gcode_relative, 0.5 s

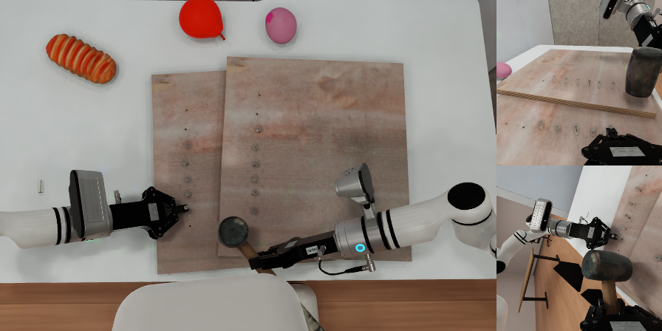R 159 -54 104, -19 87 -45, 33 -37 -87, 24. L 253 80 38, 17 -84 -51, -98 -20 0, 1. Camera 144 -11 881, 22 -3 -98, -2 -100 3

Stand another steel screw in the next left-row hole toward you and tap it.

T1 G91 G1 X0.0 Y0.0 Z0.0 A0.0 B0.0 C0.0 S0.0
T2 G91 G1 X-0.3 Y-0.9 Z-2.0 A0.0 B0.0 C0.0 S0.0
